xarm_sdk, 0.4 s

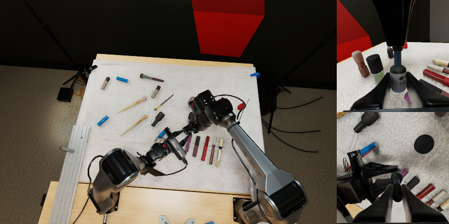R 301 -49 130, -2 23 -97, 48 -85 -21, 13. L 297 -31 68, 66 -75 -8, -75 -64 -15, 23. Camera 80 47 904, 35 2 -94, 8 -100 1
right.set_servo_cartesian([301.1, -49.2, 130.0, -167.6, -5.5, 28.3])
right.set_gripper_position(111)
left.set_servo_cartesian([297.4, -30.5, 68.0, -118.2, -80.1, -110.7])
left.set_gripper_position(200)

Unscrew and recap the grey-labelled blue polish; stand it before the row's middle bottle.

right.set_servo_cartesian([300.1, -52.0, 141.0, -167.6, -6.3, 28.9])
right.set_gripper_position(0)
left.set_gripper_position(0)
